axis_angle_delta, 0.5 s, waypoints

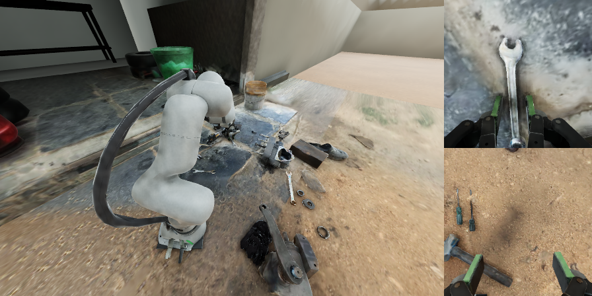R 302 -493 403, 46 0 -89, 1 -100 0, 90. L 225 896 58, 13 3 -99, -93 -33 -14, 36. Camera 151 81 714, 0 73 -69, 100 0 0

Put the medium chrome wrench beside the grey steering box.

right position: 0.0 0.0 0.0; gripper: 9.1
left position: 0.0 0.1 -1.0; rotation: 0.57 -0.03 0.82 2.4; gripper: 1.8
